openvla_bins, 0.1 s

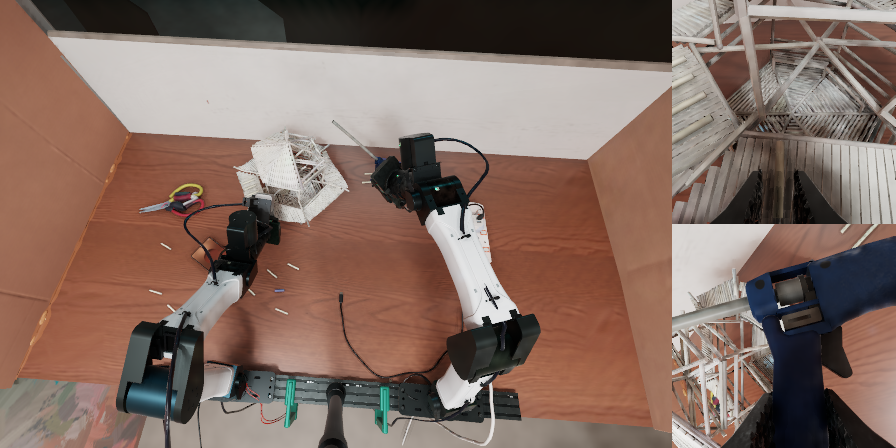R 99 -107 758, -36 -23 90, 64 64 42, 23. L -181 -30 862, 15 -57 81, 98 16 -7, 13. Camera 914, 0 -40 -92

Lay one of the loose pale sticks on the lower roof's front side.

128 128 128 128 128 128 0 128 125 122 132 129 128 34
